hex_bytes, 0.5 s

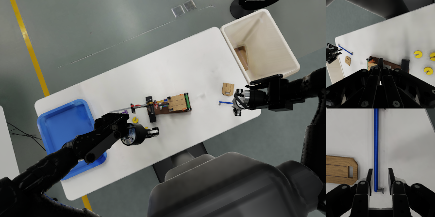R 381 859 129, 16 98 6, -9 8 -99, 26. L -31 688 -23, 51 86 -2, -84 50 -19, 0. Camera 926, 0 99 12, 100 0 0

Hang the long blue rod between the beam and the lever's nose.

87E7EE842809889811B1B800800800800800800FFF
